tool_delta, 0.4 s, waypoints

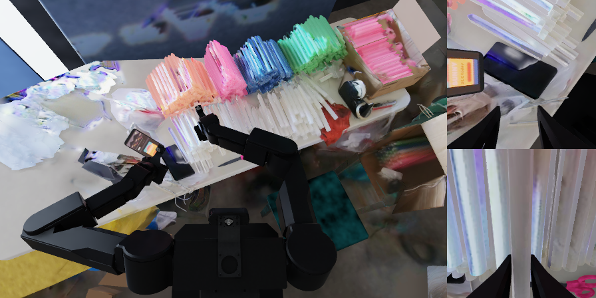R -75 1168 493, -7 99 13, 90 1 43, 19. L -249 1108 331, 24 86 44, 87 1 -49, 39. Camera 1277, -1 94 34, 100 1 0

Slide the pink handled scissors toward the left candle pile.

R499500500500500500515 L500500500500499500501
